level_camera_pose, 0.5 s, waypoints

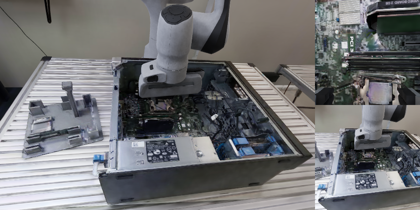R 84 386 429, 10 99 7, -99 11 -13, 77. Camera 477, 8 69 72, 99 -11 0
R521597357510599507401511487077

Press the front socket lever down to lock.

R517604355510599508402511486078
